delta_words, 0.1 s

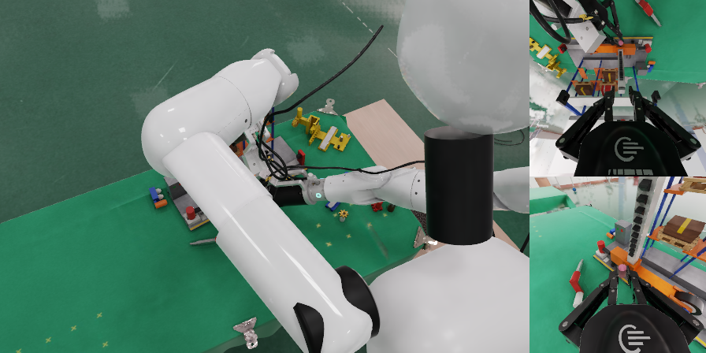R -86 1118 710, -84 49 23, 26 -1 96, 17. L -99 897 722, -25 89 38, -84 0 -54, 32. Camera 1196, 0 82 57, 100 0 0

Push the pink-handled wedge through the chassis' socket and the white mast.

R left 3 up 2 away 7 tipaway 0 close 17 L right 0 open 1
